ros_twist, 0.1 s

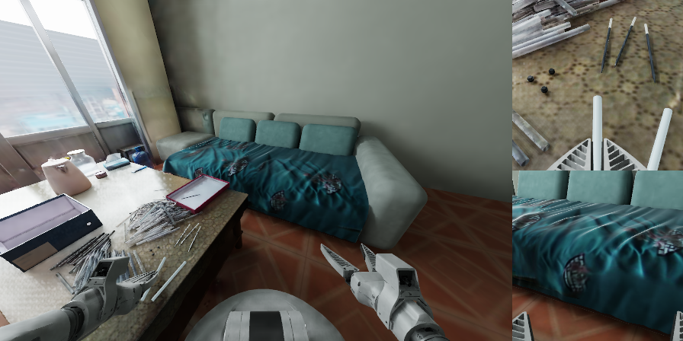R 333 -257 134, 93 0 -37, 0 -100 0, 119. L 305 380 31, 69 0 -73, 0 -100 0, 7. Base. Camera 37 23 593, 87 0 -49, 0 -100 -1

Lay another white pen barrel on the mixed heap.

right_twist: {linear: {x: 0.000, y: 0.000, z: 0.000}, angular: {x: 0.00, y: 0.00, z: 0.00}}
right_gripper: {position: 0.119}
left_twist: {linear: {x: -0.010, y: 0.000, z: 0.106}, angular: {x: 0.00, y: 0.00, z: 0.00}}
left_gripper: {position: 0.000}
cmd_vel: {linear: {x: 0.000, y: 0.000}, angular: {z: 0.00}}
